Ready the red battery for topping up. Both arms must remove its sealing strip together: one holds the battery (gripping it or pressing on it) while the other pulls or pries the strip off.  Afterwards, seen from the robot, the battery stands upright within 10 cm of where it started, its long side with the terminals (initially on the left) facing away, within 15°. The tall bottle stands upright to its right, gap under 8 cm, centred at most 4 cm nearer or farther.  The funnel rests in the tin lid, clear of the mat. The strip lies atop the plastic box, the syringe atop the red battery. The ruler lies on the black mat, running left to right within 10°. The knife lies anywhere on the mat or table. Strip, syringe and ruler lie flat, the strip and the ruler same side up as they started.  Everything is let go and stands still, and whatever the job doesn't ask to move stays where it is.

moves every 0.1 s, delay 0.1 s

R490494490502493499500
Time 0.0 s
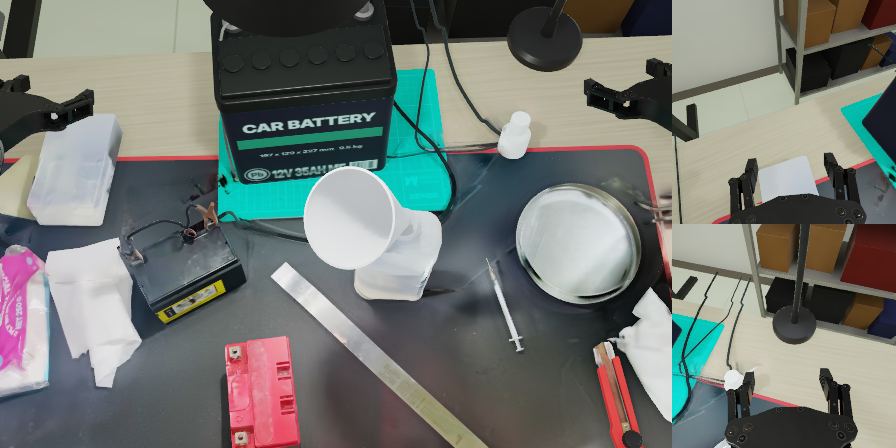C567 R582669373472557578594499535072e596657246 L422671366519557580597499477073e411652237

R480488480504485499500
R486493484503489499500
R487494484503490499500
R479489479504485499500
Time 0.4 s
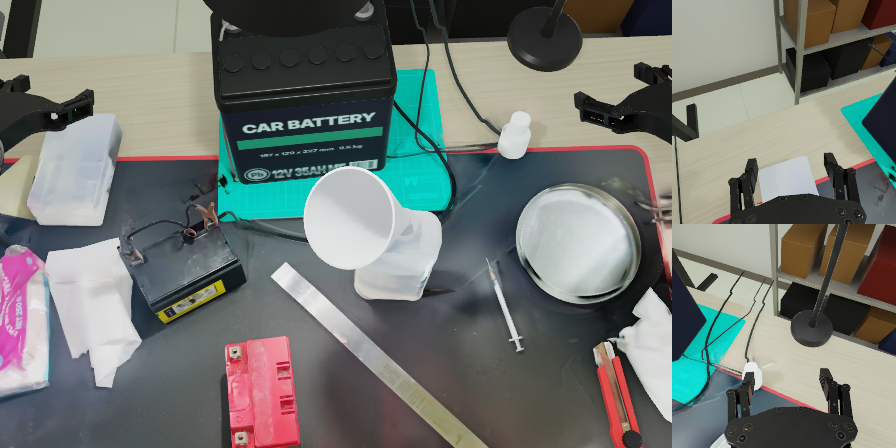C567 R576666367461553575587496548072e601656242 L422671366519557580597499477073e411652237

R488492485503490498500
R487492484503489499500
R479489478505484500500
R488492486503490499500
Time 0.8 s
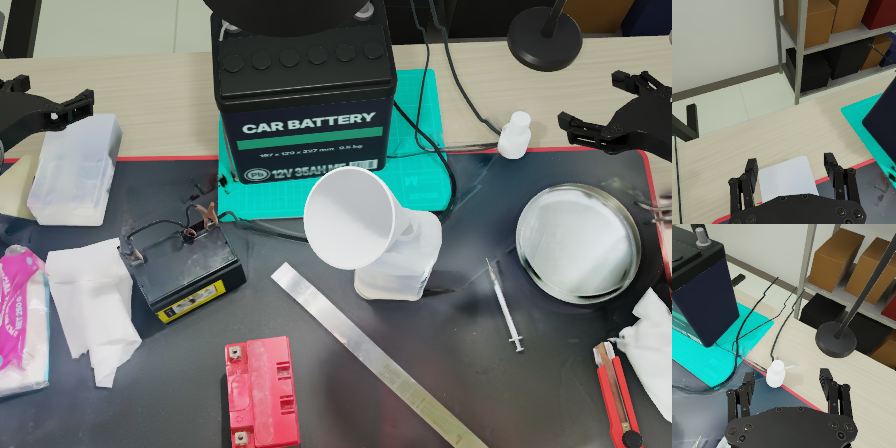C567 R569661360447550569576492564072e605654238 L422671366519557580597499477073e411652237

R487493485503490499500
R479488479505484500500
R487493485503490500500
R488494486503490500500
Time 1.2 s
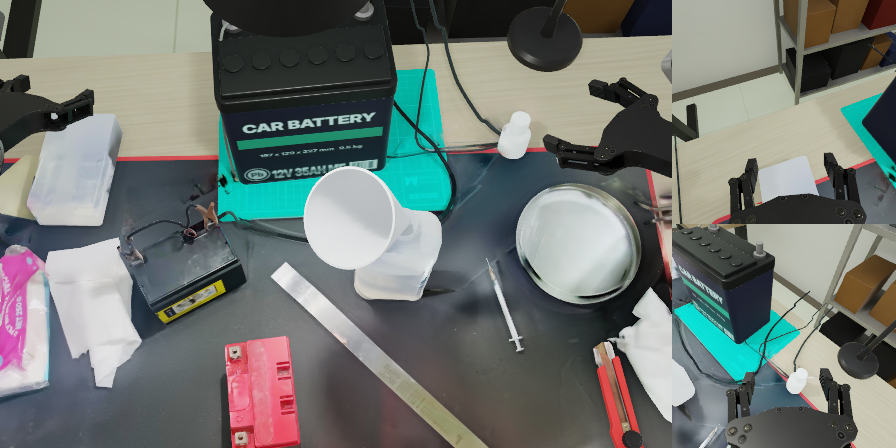C567 R562657352435546561564488576072e609652236 L422671366519557580597499477073e411652237

R480489479504485500500
R478487476505482500500
R477487476505482501500e518485501
R478487477505482502500e520482502
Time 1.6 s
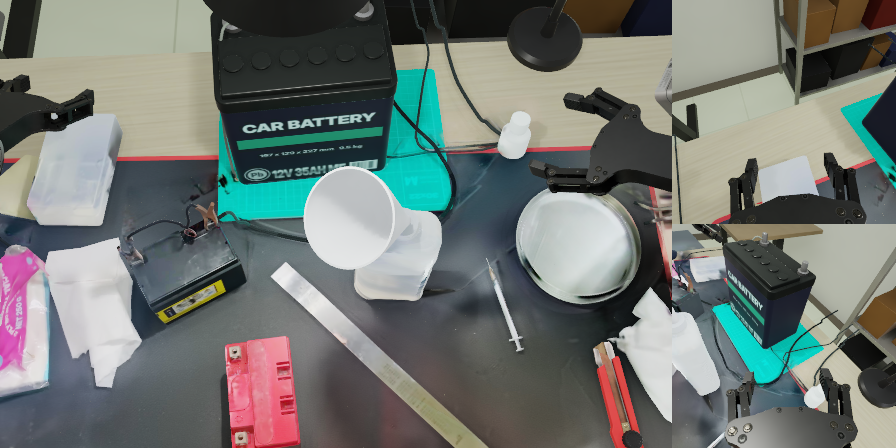C567 R554653343423541548545484588072e612650236 L422671366519557580597499477073e411652237

R479489476505482500500
R478488476505482501500
R477486477505483503500e512486509
R487492487503490502500e516483505
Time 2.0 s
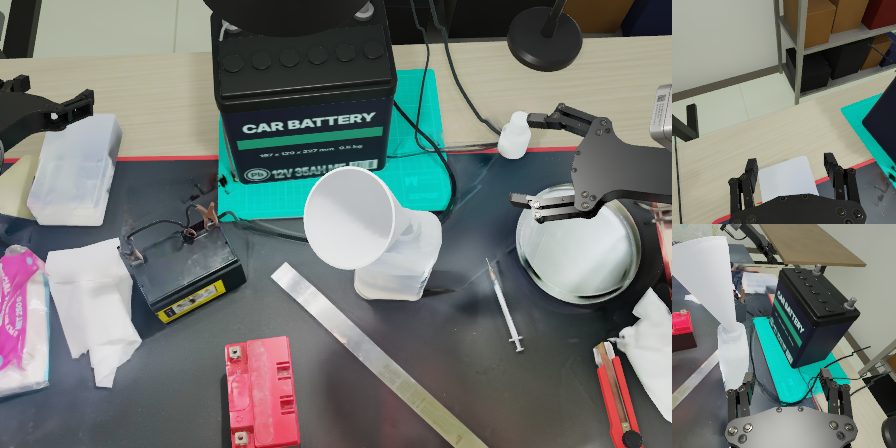C567 R543646332410534526519477596072e617644239 L422671366519557580597499477073e411652237

R488495486502490500500
R480489479503485502500
R485490486503489502500e509487509
R487491488503491502500e511484509
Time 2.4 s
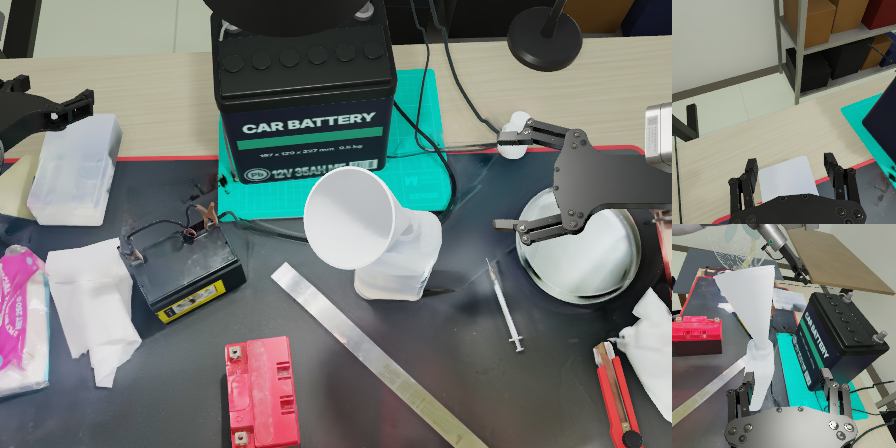C567 R538643326406532514505474597072e620641242 L422671366519557580597499477073e411652237

R487494484503489500500
R485492484503489501500
R491493492502494502500e506488508
R490498497501497501500e509485506
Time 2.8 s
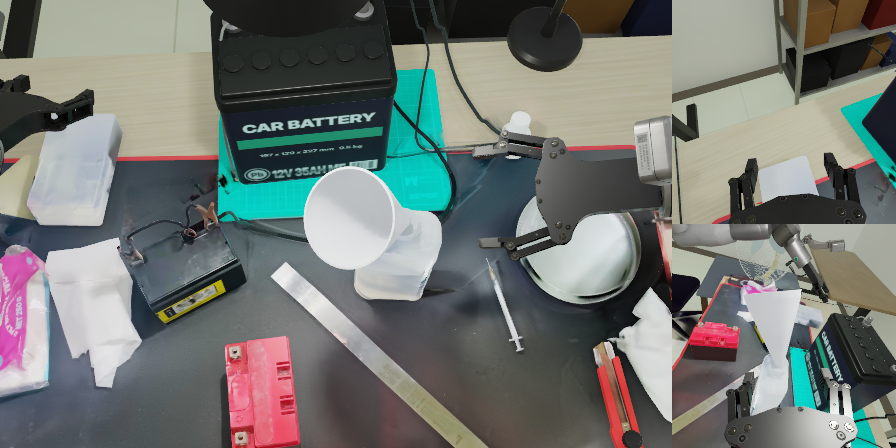C567 R533640320405530502493471595072e622637245 L422671366519557580597499477073e411652237

R491503498500498499500
R489501497
R490500497500498501500e504491505
R491500497e506488506
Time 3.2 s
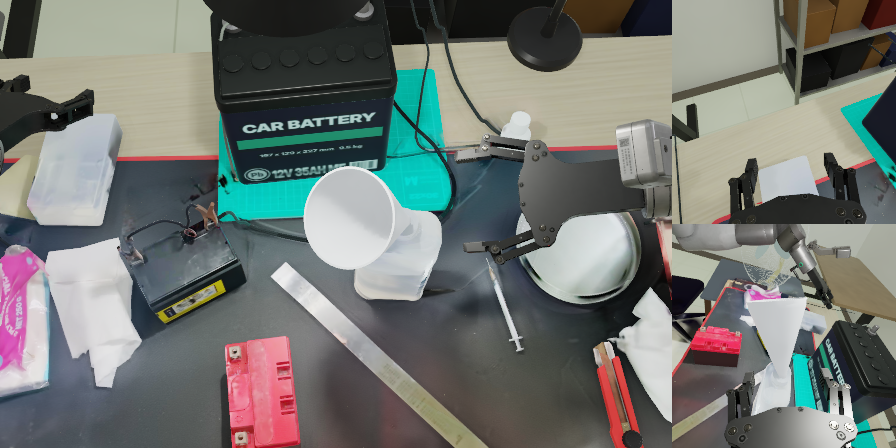C567 R529640319404529499490470595072e623634247 L422671366519557580597499477073e411652237

R494502499501498499500
R493500498
R492500498
R494500499e505491504
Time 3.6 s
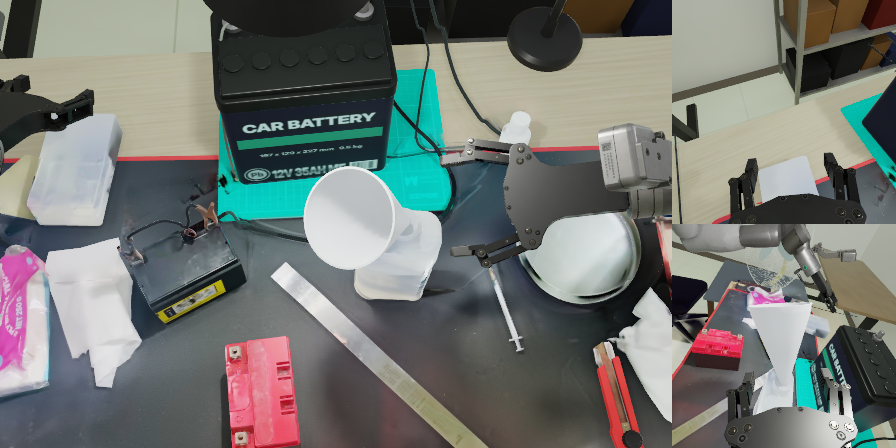C567 R526641318404530498488470595072e625631249 L422671366519557580597499477073e411652237

R497500499e505490504
hold
hold
hold
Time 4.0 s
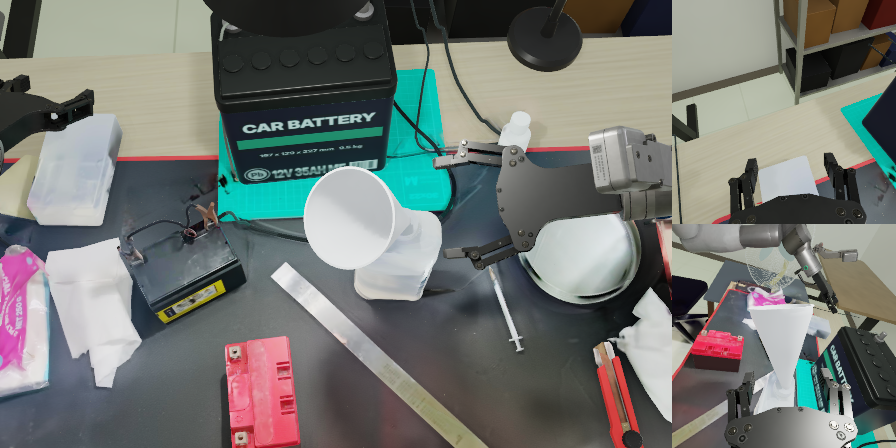C567 R525641318404530498488470595072e625630249 L422671366519557580597499477073e411652237

hold
R493504500501499501500
R487509499502498502500
R481510499
R479508500
R480506499e496501508
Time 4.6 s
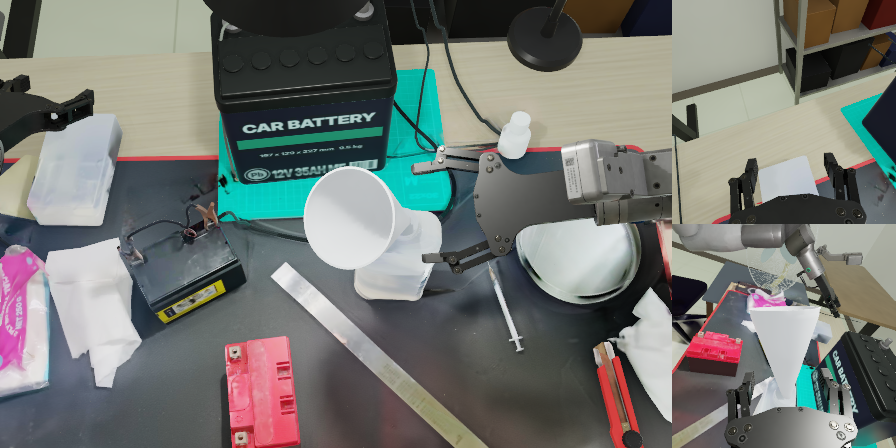C567 R519644317404528497487468594072e623632251 L422671366519557580597499477073e411652237

R483504499e498499507
R487504499
R492502499
R493502499
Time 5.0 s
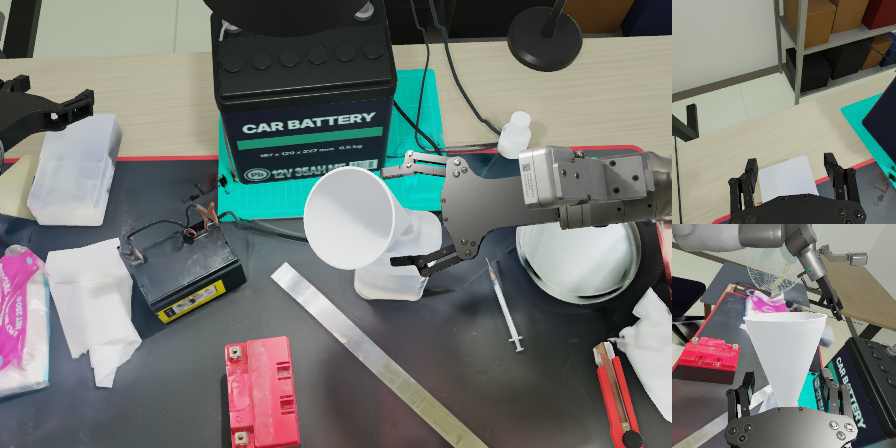C567 R513646317404528497487468594072e621633253 L422671366519557580597499477073e411652237

R493502500
R492502500
R492502500
R492502500
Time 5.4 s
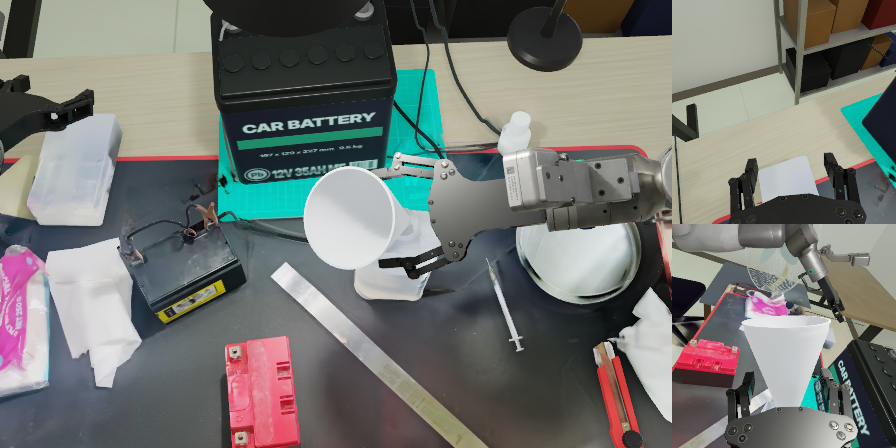C567 R510647317404528497487468594072e620634254 L422671366519557580597499477073e411652237

R492502500
R495502500500500500468
R498501500500500500468
R500500500500500500480
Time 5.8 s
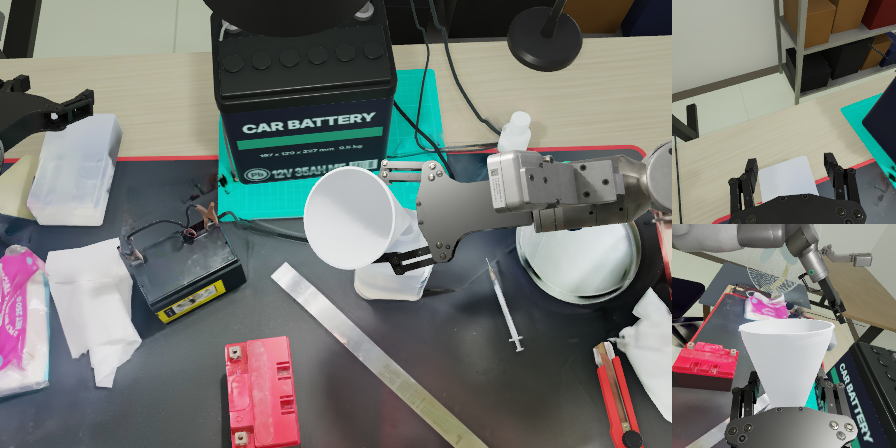C567 R508647317404528496487468594058e619635255 L422671366519557580597499477073e411652237

R500500500500500500486
R500500500500500500486
R499501500500500500486
R499501500
R500500500e502496501
Re502496501
hold
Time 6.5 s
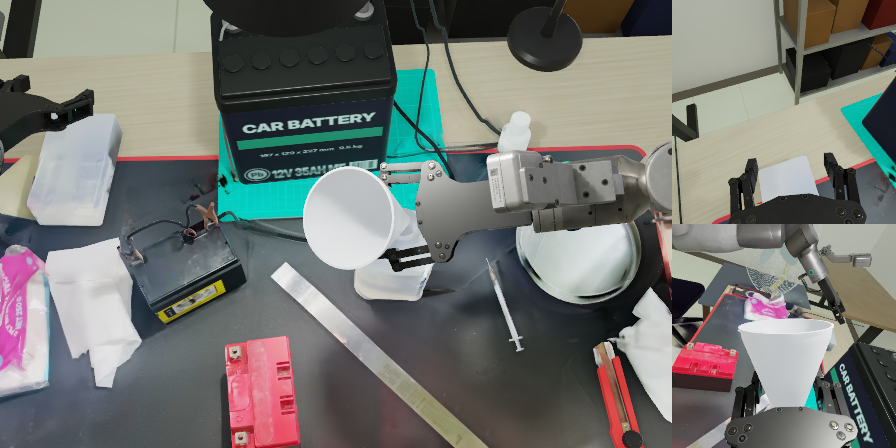C567 R508647317404528497487468594055e619635255 L422671366519557580597499477073e411652237

hold
hold
R496493497
R492486494
R489480492
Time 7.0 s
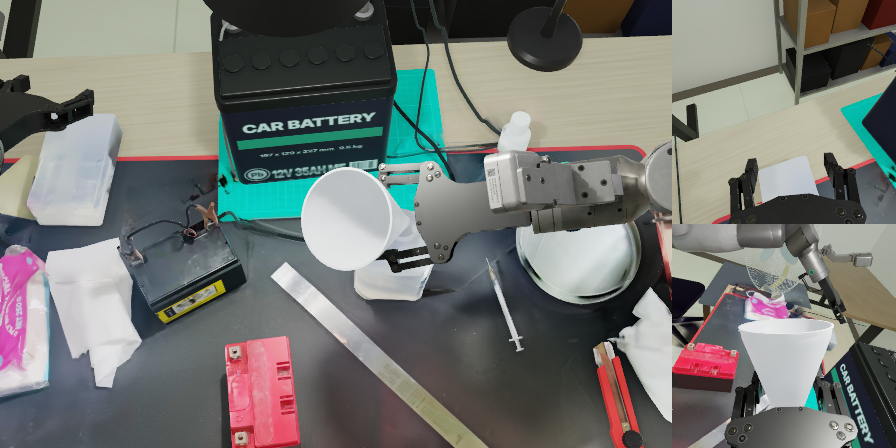C567 R507645316404528496487468594055e620634255 L422671366519557580597499477073e411652237

R490481493
R501482496499501497490
R512482498499501493490
R525491504499501491490
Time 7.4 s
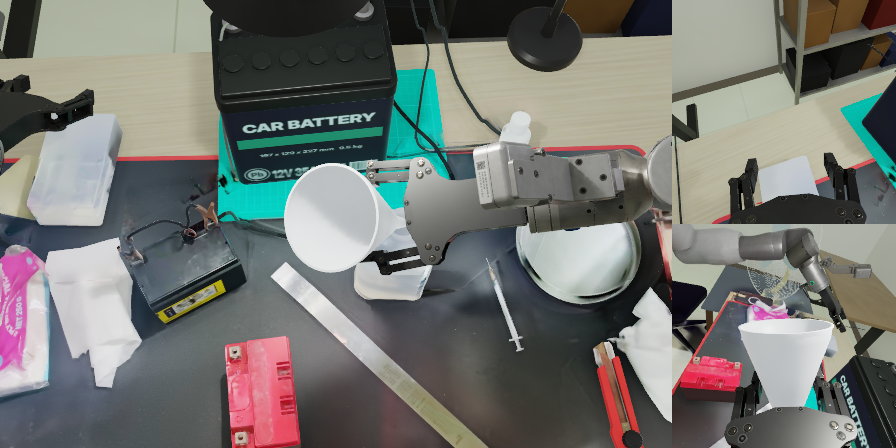C567 R506639313405531497487470594055e621632256 L422671366519557580597499477073e411652237

R532500507498502490490
R536506510498503489490
R522503507499502493490
R521507508499502493490
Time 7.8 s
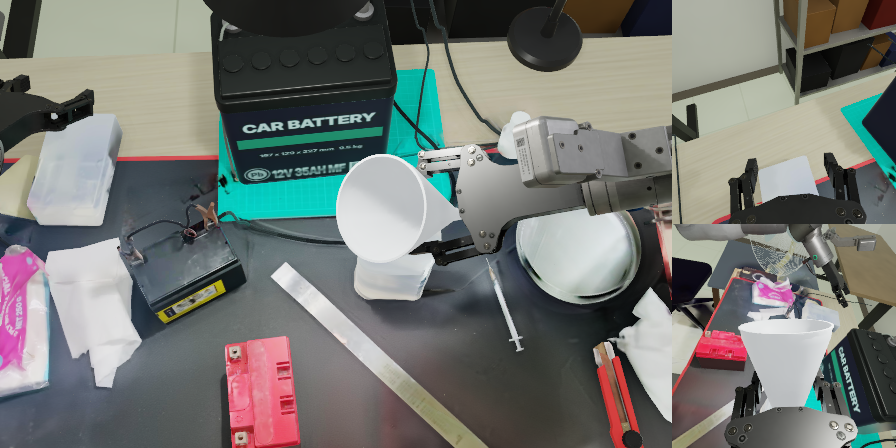C567 R518639316410543498485474595055e626625255 L422671366519557580597499477073e411652237

R528514507498501492490
R533517510498502490490
R521511507498502494490e507485498
R519511506498502494490e507485499
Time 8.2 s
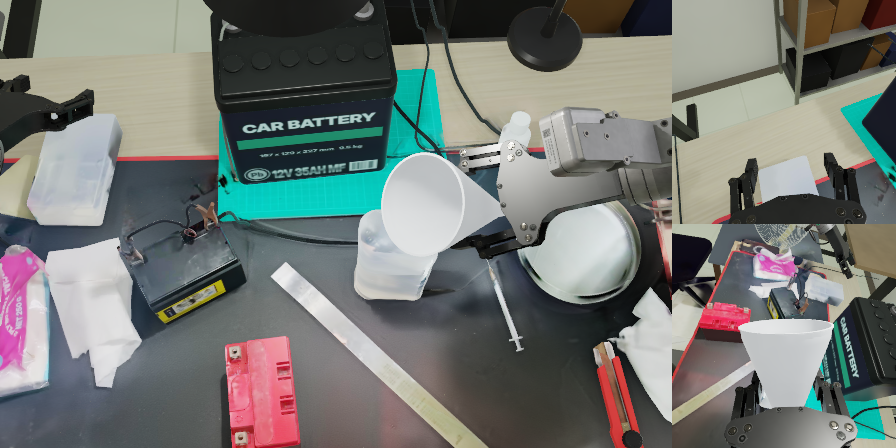C567 R528644319415553498484478596055e628621254 L422671366519557580597499477073e411652237

R527518507498501492490
R530520509498502491490
R519513507499502494490
R518513506499501495490
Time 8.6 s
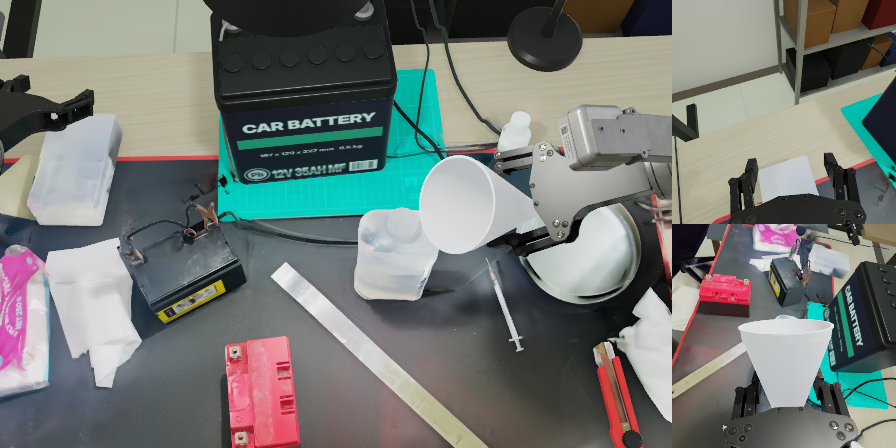C567 R538650321421562498484482597055e630616254 L422671366519557580597499477073e411652237

R525519506498501493490e503489501
R529522508498502491490e504487502
R519514506499502494490
R517514506498501495490
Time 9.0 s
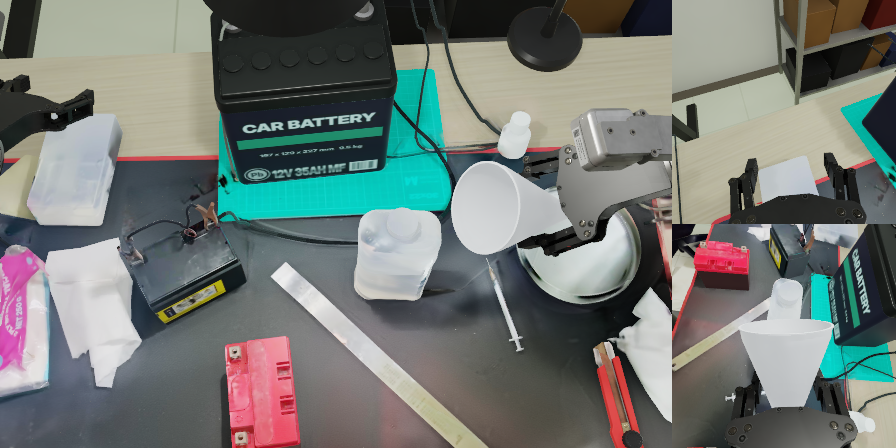C567 R547658324428570499484485598055e631613254 L422671366519557580597499477073e411652237

R523521507498501493490
R526524509498502492490
R516515505499501495490e501492504
R515515505499501495490e500491505
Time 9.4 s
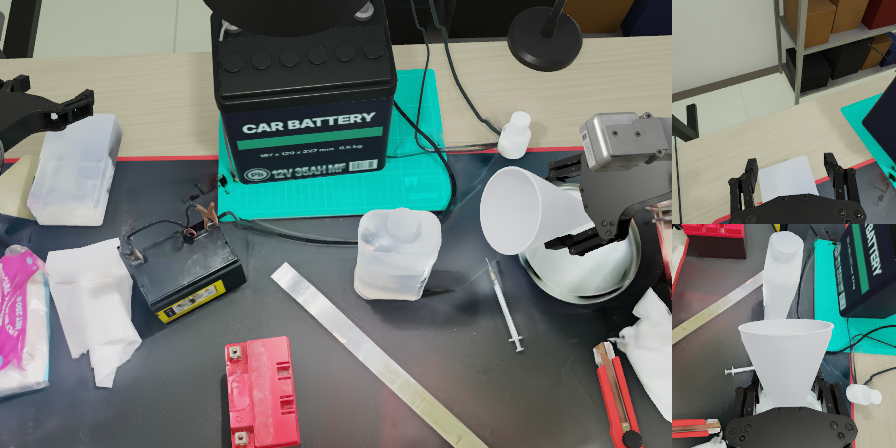C567 R555666327435576498484489598055e631613255 L422671366519557580597499477073e411652237

R524520507498501492490
R527524508497501491490
R515515506499501495490
R515515506499501495490
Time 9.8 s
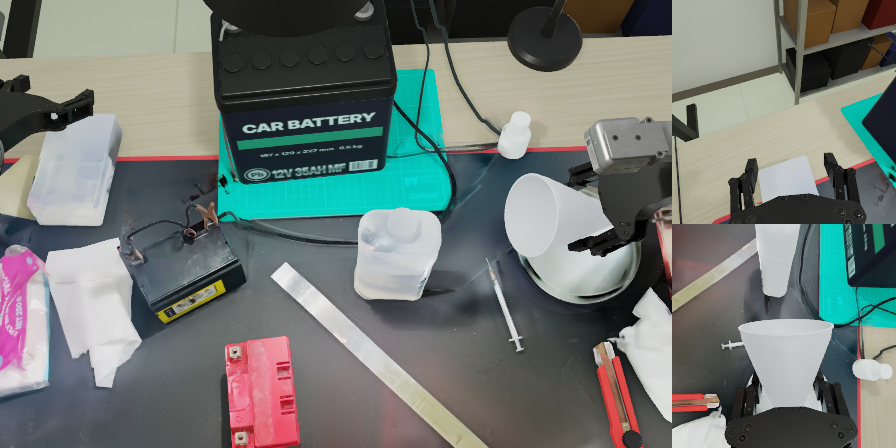C567 R564674329443582497484493599055e630611257 L422671366519557580597499477073e411652237

R522521507498501493490e498494508
R525524507498502492490e497493510
R517514506499501495490
R515515506499501495490
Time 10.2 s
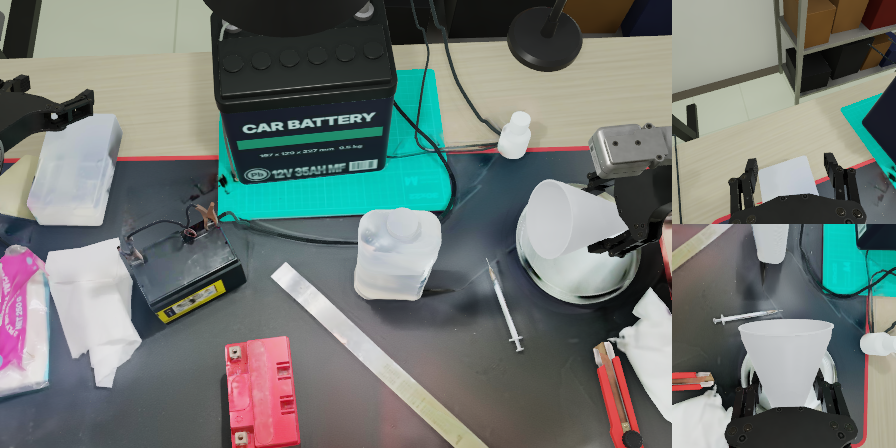C567 R573682332451587496486496599055e629610260 L422671366519557580597499477073e411652237

R520520507498501493490
R520521506498501494490
R515516505499501495490e496495509
R509516503499501497490e497494508
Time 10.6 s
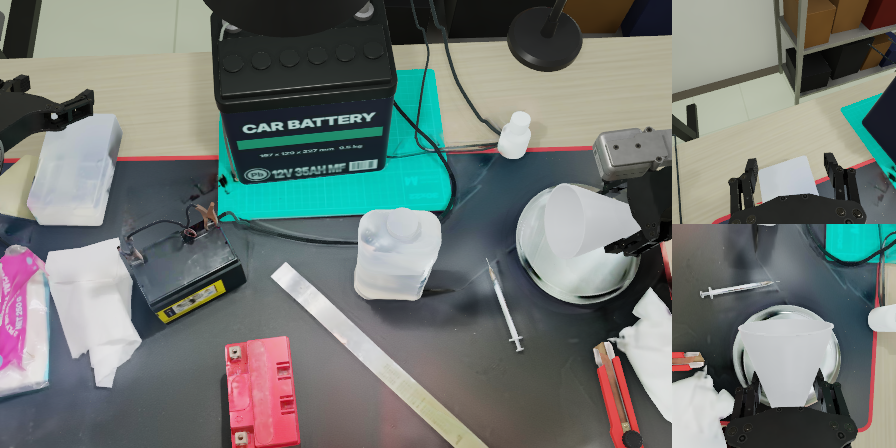C567 R580689334458591495487499599055e628611262 L422671366519557580597499477073e411652237

R505514502
R502513501
R501509501
R500508500
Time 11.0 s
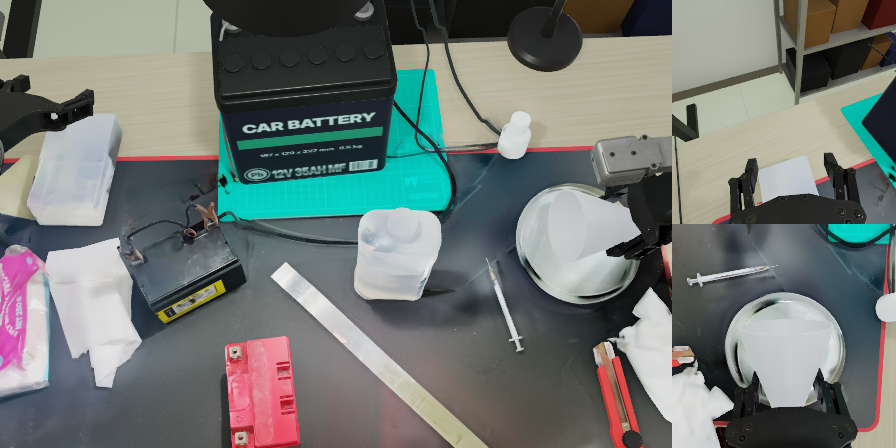C567 R582694335460591495487500599055e627610264 L422671366519557580597499477073e411652237

R500508500
R499509499e498495505
R499509499e498494506
R501507501
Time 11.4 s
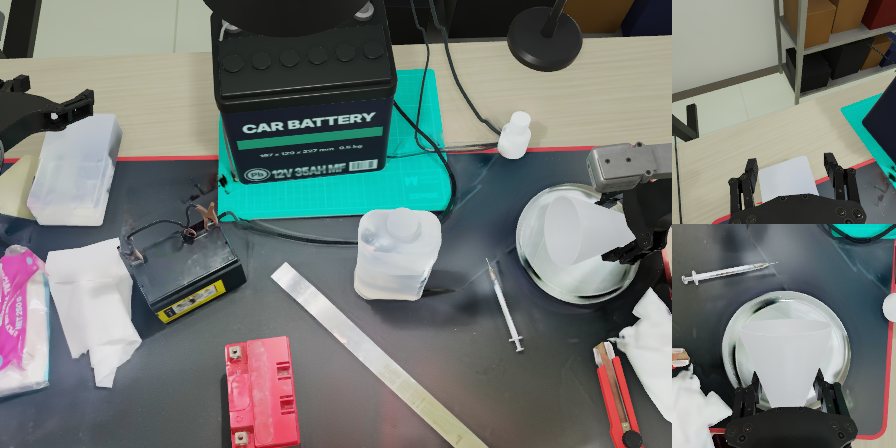C567 R582698335460591495488500599055e626610265 L422671366519557580597499477073e411652237

R500506501
R499503500
hold
hold
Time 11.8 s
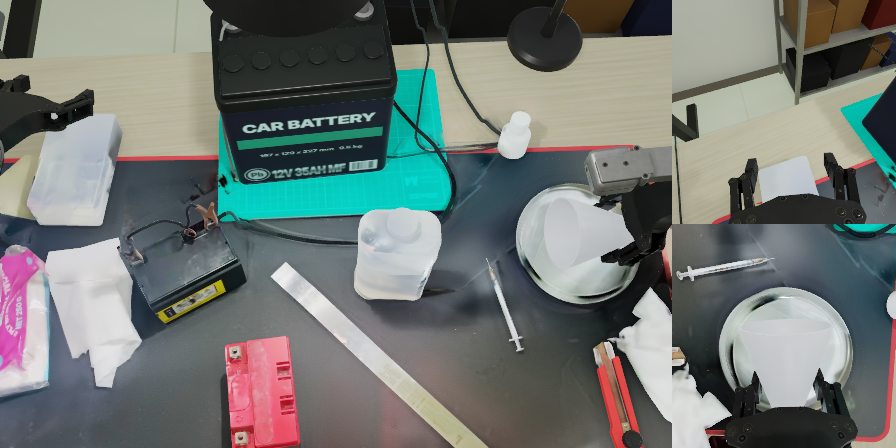C567 R583699335460591495487500599055e626610266 L422671366519557580597499477073e411652237

hold
R499501500500500499519
R499501500500500499519
R499500500500500500514
hold
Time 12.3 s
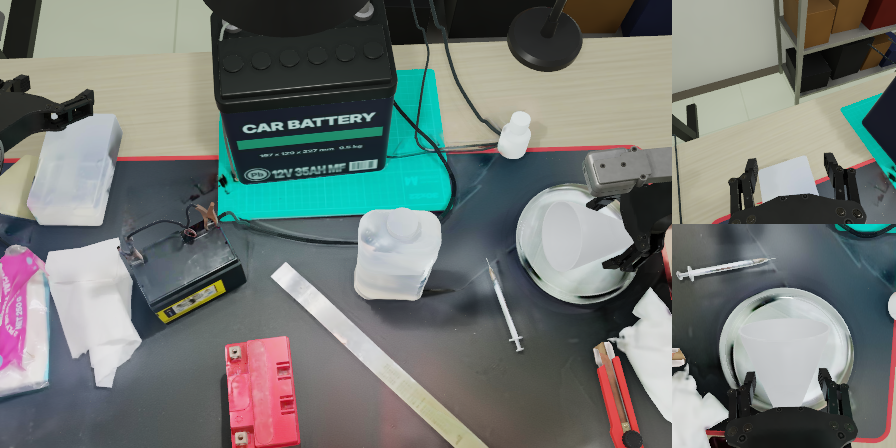C567 R582699335460592495487500599071e626610266 L422671366519557580597499477073e411652237

hold
hold
hold
R503489501
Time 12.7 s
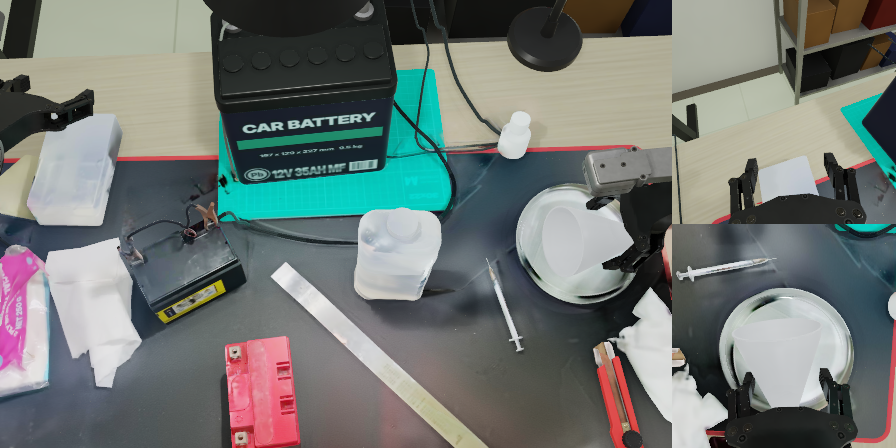C567 R582699335460592495487500599072e626609266 L422671366519557580597499477073e411652237

R505478501
R507472502
R506472502
R505471502
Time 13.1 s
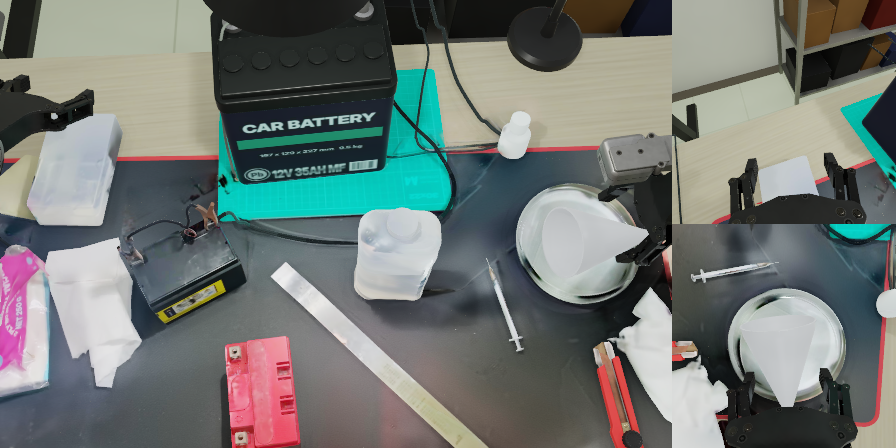C567 R584691335460592495487500599072e627607264 L422671366519557580597499477073e411652237

R504471501500499500500
R492478492500493499500e503485498
R479484484501488499500e503485499
R479488483501488499500
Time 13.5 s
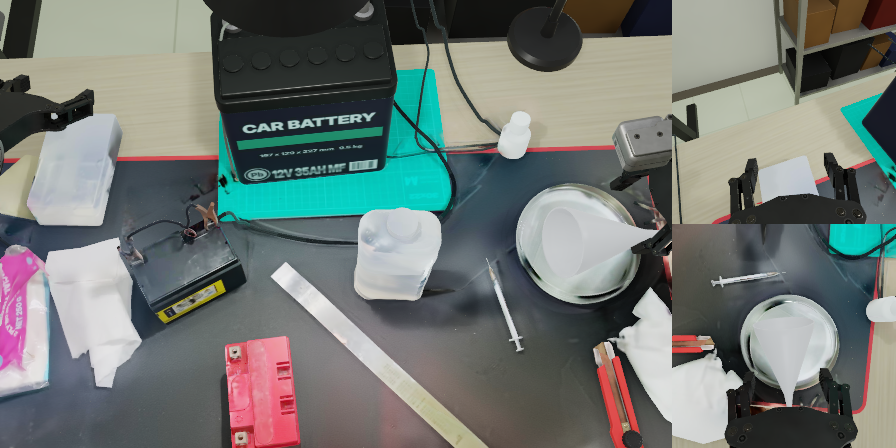C567 R582682333461592492481500598072e629603263 L422671366519557580597499477073e411652237

R479490482501488499500
R476492479501487498500
R477492480501488499500
R477492481500488499500
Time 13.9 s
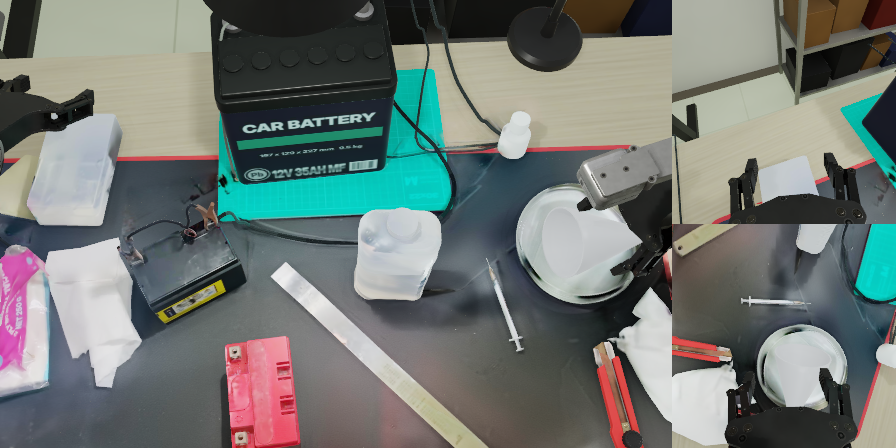C567 R573678325464592487464499593072e629600263 L422671366519557580597499477073e411652237

R475492479500486498500e497488507
R475493481501487499500e497486508
R476493482501487499500
R473493481501486499500
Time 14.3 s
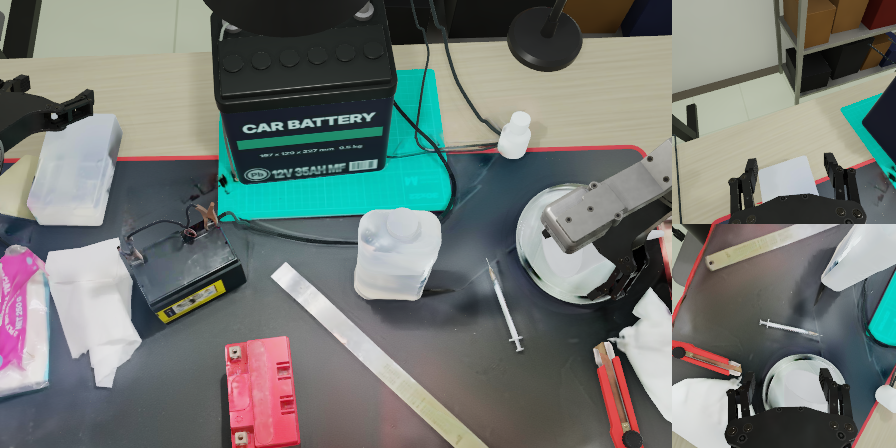C567 R563675316469593481448500585072e628597265 L422671366519557580597499477073e411652237

R474495482501487499500
R474496482501488498500
R472497481501487498500e489487516
R472497482501487499500e488484517
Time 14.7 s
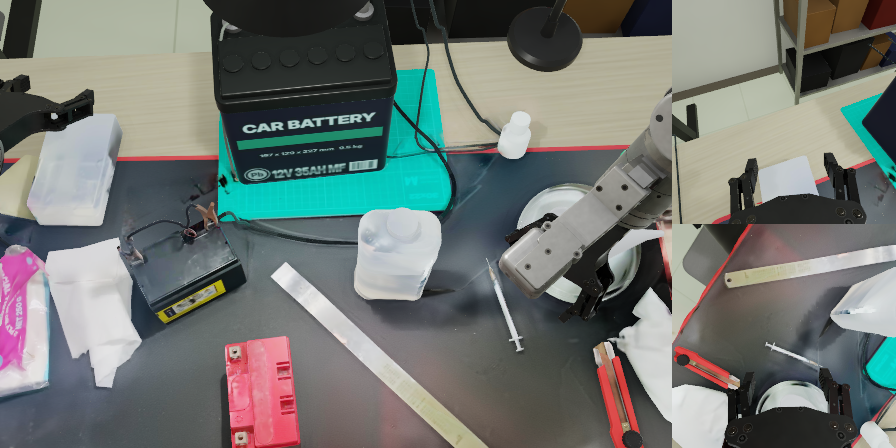C567 R552673309474594477433500575072e625595269 L422671366519557580597499477073e411652237

R475496484501487499500
R471497483501486499500
R472498483501487499500
R472499484501487499500e479485521
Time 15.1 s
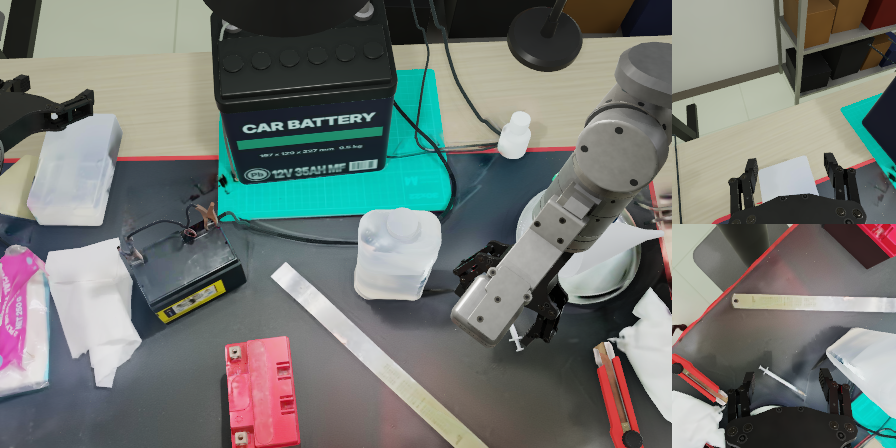C567 R541672301479594474421500561072e619591277 L422671366519557580597499477073e411652237

R470499484501486499500e475481523
R473499486502487498500
R471499487502487499500
R469500488501487499500
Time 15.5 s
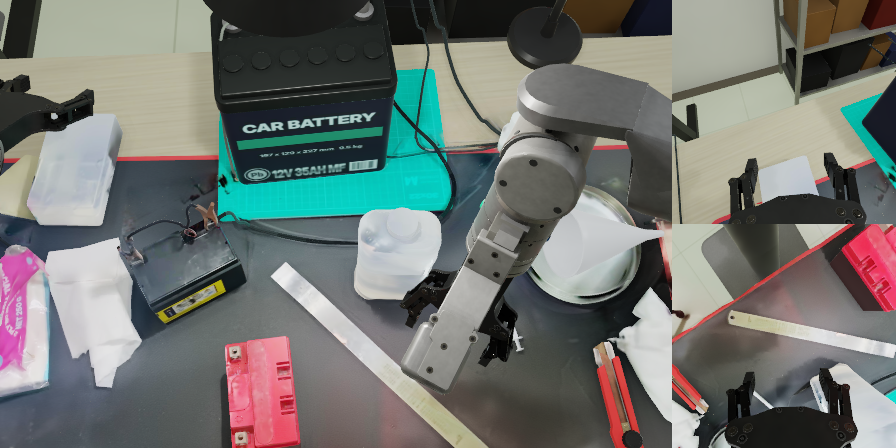C567 R529672295486595472411500545072e609586285 L422671366519557580597499477073e411652237

R469500489501487500500e465483520
R469501490501487500500e462480518
R470501494502487498500
R469501493502488499500
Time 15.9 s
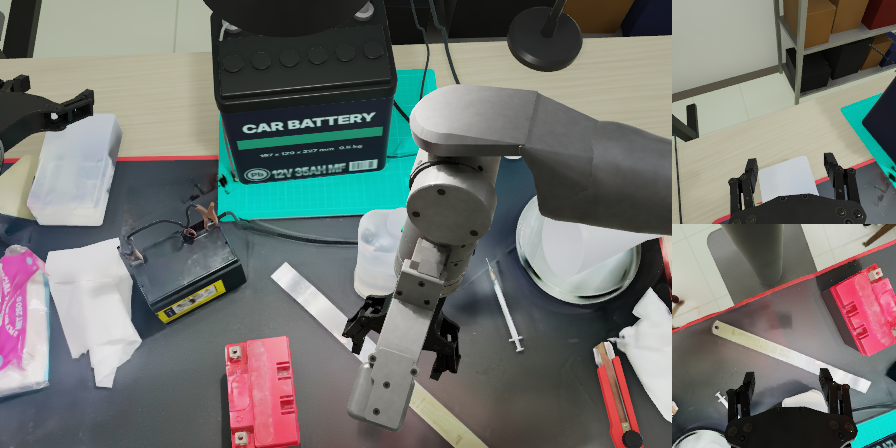C567 R516672290491595471404500528072e595582292 L422671366519557580597499477073e411652237

R467501493502487500500
R466502493501486500500e454487510
R467502494501487500500e453484507
R470502498503488499500
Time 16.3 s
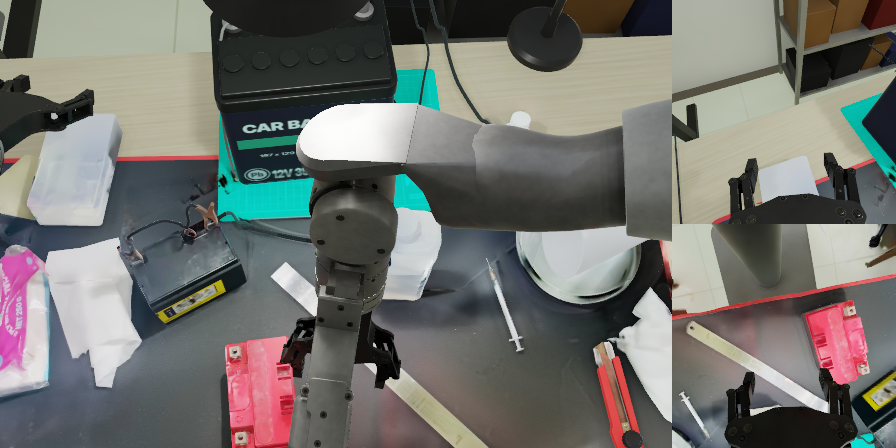C567 R502673286496596471400499509072e578580297 L422671366519557580597499477073e411652237

R470501496502489499500
R473501495501490499500
R479501497501492500500e471495498
R484504498501494500500e477494498
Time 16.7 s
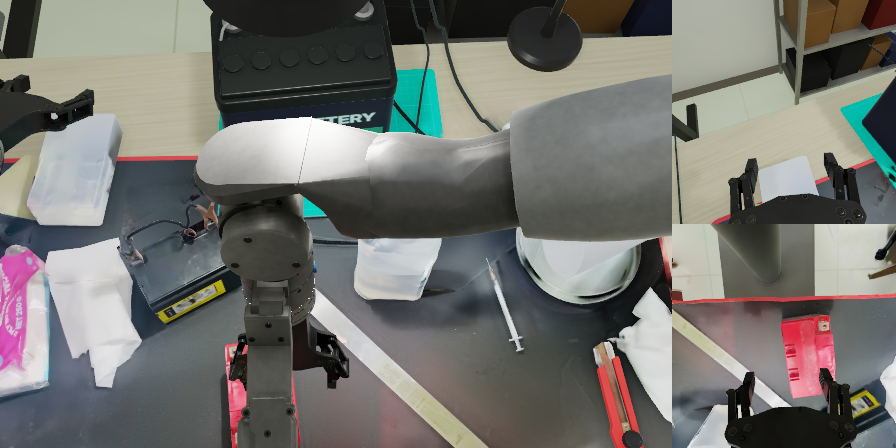C567 R491673284501596473400500494072e564579298 L422671366519557580597499477073e411652237

R489506500501496499500
R491507499500497500500
R493506499500497500500
R494505499501497500500
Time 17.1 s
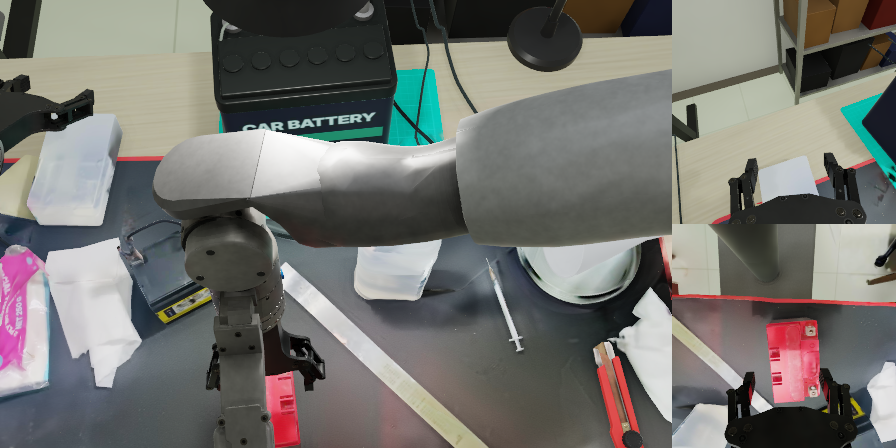C567 R486675283503596473401500489072e557578297 L422671366519557580597499477073e411652237

R494505499e489498498
R494504499500497500500e489498498
R495504500500497499500
R497503500
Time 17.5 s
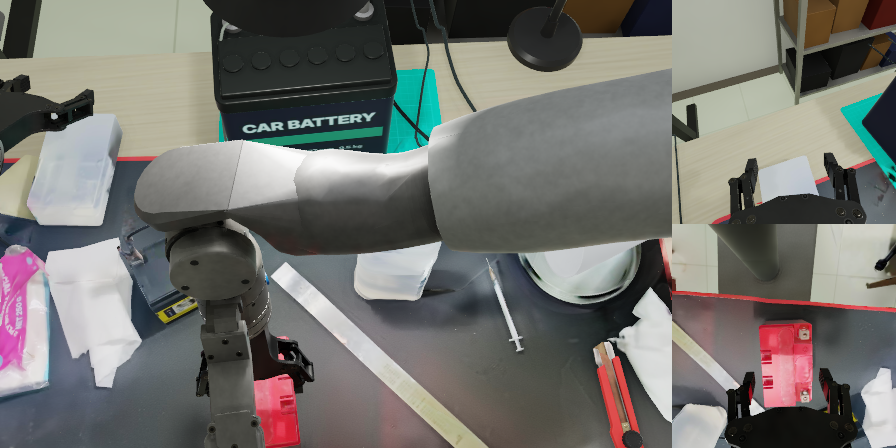C567 R484677282504596474401500485072e553579297 L422671366519557580597499477073e411652237

hold
hold
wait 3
R501507500
R502512500501501500500
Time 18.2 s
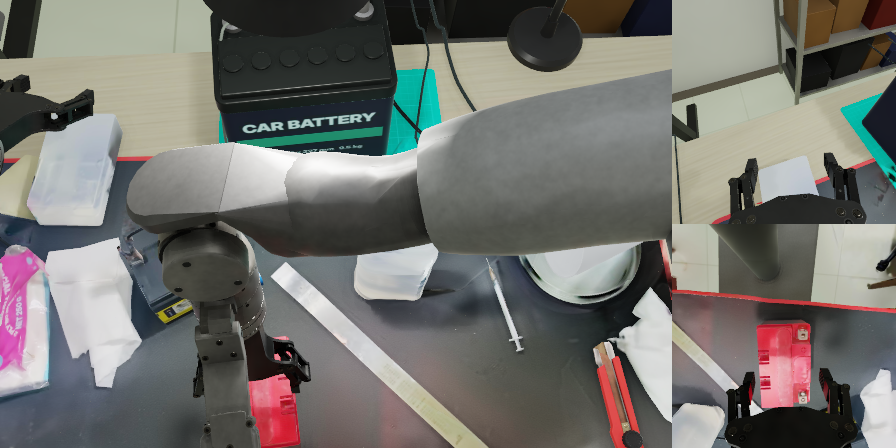C567 R483678282504596474401500484072e552579296 L422671366519557580597499477073e411652237

R502513500
R501509499
R500508500
R499507501
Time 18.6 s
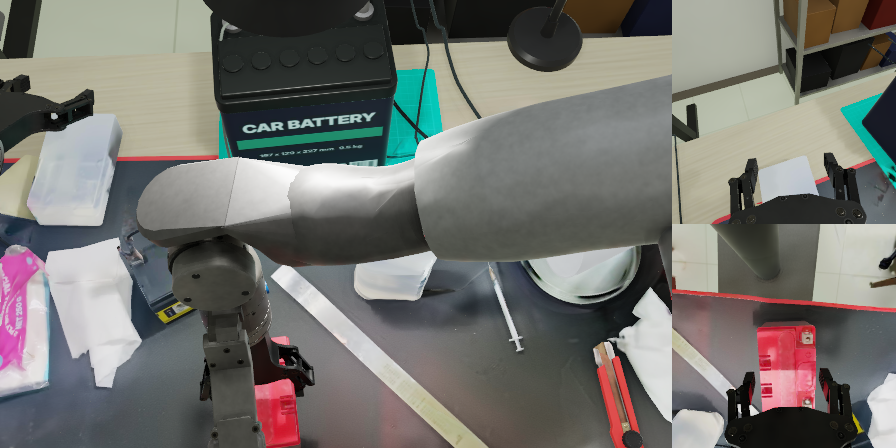C567 R484682282504597475401500485072e551581297 L422671366519557580597499477073e411652237

R500506500e503510502
R500506500e504511502
R499507499
R499506500
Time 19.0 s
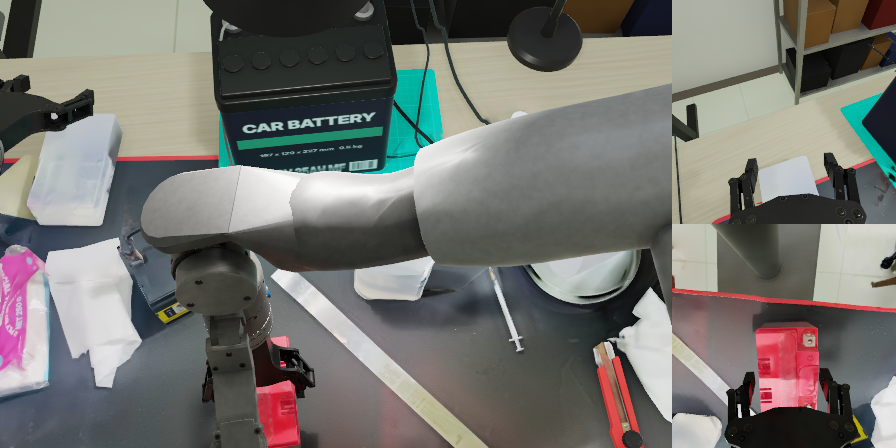C567 R484685282504597475401500484072e552584297 L422671366519557580597499477073e411652237

R499504501500501501469
R499501501500501500469
R500500501500501500476
R500500501500501500475
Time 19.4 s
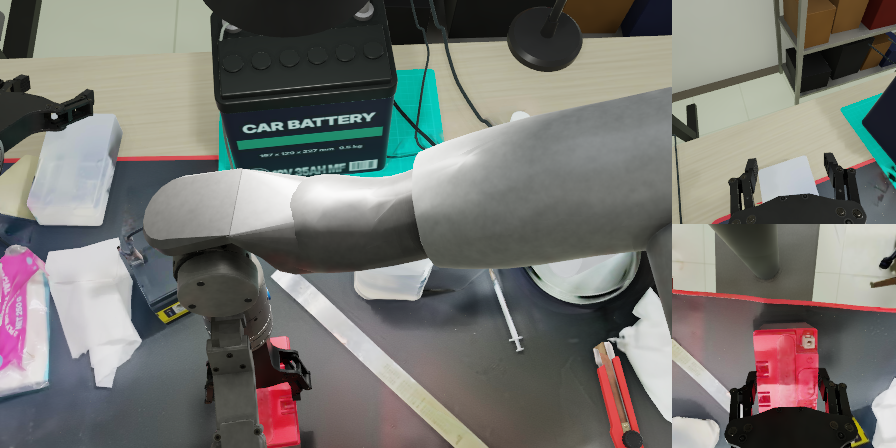C567 R484686282504597474401500485066e552585297 L422671366519557580597499477073e411652236

R500500501500501500475
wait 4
R500494502500502500490 L501500485498508501460
R500487502500505500490 L502499470496516502460
R499487503500511500490 L499500464495518503471
R495489503500517502490 L500501463495518503491
